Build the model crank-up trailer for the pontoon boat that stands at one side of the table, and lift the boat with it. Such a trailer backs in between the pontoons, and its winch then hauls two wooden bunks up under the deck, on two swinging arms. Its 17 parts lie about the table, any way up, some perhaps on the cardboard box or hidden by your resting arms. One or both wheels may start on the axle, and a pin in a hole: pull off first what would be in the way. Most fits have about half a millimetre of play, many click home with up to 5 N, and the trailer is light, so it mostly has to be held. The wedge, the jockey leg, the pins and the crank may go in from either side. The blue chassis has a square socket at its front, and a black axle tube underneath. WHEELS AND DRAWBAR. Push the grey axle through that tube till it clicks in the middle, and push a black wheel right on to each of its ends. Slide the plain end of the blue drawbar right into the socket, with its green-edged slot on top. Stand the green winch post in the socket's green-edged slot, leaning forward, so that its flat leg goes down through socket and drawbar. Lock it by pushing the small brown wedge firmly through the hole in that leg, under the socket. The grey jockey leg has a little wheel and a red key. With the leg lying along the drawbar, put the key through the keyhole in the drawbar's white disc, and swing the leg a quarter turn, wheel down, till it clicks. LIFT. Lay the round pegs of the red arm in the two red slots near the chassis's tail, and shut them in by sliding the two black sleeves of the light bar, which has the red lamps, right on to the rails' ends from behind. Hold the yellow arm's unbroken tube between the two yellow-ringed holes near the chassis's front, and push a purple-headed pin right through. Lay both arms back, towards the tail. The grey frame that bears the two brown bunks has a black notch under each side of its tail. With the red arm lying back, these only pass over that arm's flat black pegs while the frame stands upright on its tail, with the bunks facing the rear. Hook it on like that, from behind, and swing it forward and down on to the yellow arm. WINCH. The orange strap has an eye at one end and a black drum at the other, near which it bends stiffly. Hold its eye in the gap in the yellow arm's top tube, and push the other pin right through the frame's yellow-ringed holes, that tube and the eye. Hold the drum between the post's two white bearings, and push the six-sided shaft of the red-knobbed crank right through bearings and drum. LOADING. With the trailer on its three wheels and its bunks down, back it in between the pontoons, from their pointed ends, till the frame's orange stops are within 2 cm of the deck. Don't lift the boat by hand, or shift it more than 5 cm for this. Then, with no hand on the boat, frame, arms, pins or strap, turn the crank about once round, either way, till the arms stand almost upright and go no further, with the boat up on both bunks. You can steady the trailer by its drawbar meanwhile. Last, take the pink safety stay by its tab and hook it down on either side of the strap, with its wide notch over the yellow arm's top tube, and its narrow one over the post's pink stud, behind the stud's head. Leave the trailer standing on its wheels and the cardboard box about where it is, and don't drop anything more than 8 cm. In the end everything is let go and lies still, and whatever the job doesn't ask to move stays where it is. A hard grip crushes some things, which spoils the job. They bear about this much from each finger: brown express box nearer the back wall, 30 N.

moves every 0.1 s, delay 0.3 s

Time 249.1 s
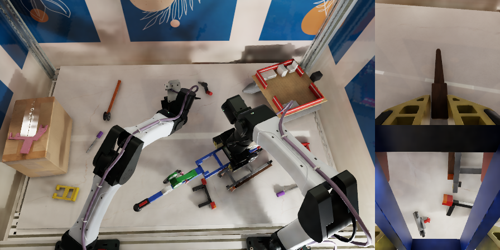C562 R529695324477597496550509414064 L484717401482552584598500521013

hold
L500503500
L500503500
L500503500
L500503499
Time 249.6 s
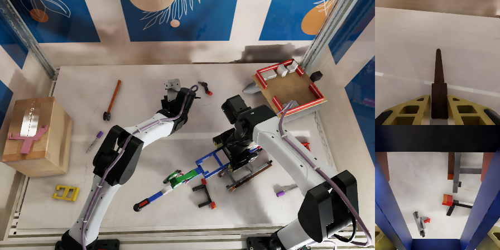C562 R529695324477597496550509414064 L484716402482550585598499522013

L500504499
L500504499
L488502497
L477501494498501500490
L464500489497501500490
L456495488496502499490
L458489492498502498490
L461488492498503497490
L464492489498505498490
